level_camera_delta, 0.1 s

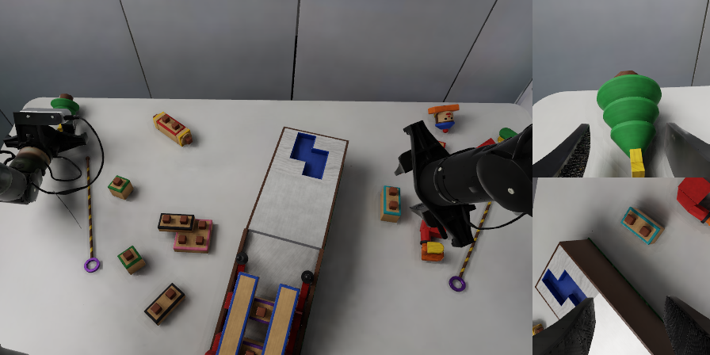R 214 468 317, -8 87 48, 36 48 -80, 50. L -468 636 611, -7 25 97, 100 1 7, 54. Camera 665, 0 81 58, 100 0 0

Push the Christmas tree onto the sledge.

R500500500500500500499 L501506508499500498499
